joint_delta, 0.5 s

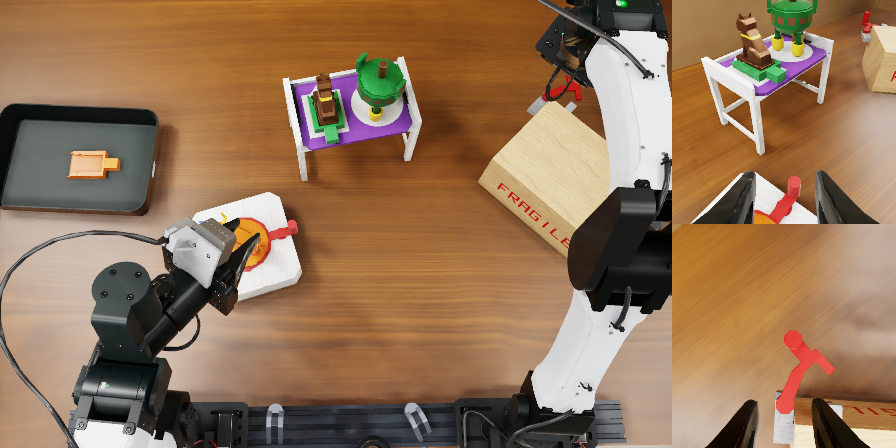R joints -4 122 115 -57 18 33, 508 -335 182, 39 -33 -86, -67 -74 -2, 29. L joints -4 30 18 -7 30 11, 239 140 200, 76 -58 -30, -61 -80 -1, 31. Camera 29 22 903, 30 0 -95, -1 -100 0

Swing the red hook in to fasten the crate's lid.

R487525481534500498501 L500500500500500500499
